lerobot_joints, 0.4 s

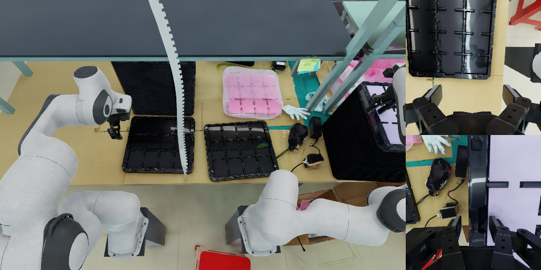R joints 70 -74 -66 -90 -71 67 -53, 374 -771 387, 0 3 -100, -7 -100 -3, 40. L joints -1 -40 1 -152 -1 112 44, 332 299 320, -1 -2 -100, -100 -1 1, 85. Camera -156 -26 1135, 49 -2 -87, -2 -100 1
{"right_j1.pos": 69.7, "right_j2.pos": -74.0, "right_j3.pos": -65.9, "right_j4.pos": -90.5, "right_j5.pos": -70.9, "right_j6.pos": 66.7, "right_j7.pos": -53.2, "right_grip.pos": 47, "left_j1.pos": -0.9, "left_j2.pos": -40.0, "left_j3.pos": 0.8, "left_j4.pos": -152.5, "left_j5.pos": -1.0, "left_j6.pos": 111.8, "left_j7.pos": 44.2, "left_grip.pos": 100}

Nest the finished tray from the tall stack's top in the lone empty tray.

{"right_j1.pos": 69.5, "right_j2.pos": -74.1, "right_j3.pos": -66.2, "right_j4.pos": -91.0, "right_j5.pos": -72.2, "right_j6.pos": 67.5, "right_j7.pos": -53.5, "right_grip.pos": 0, "left_j1.pos": -0.9, "left_j2.pos": -40.0, "left_j3.pos": 0.8, "left_j4.pos": -152.5, "left_j5.pos": -1.0, "left_j6.pos": 111.8, "left_j7.pos": 44.2, "left_grip.pos": 100}
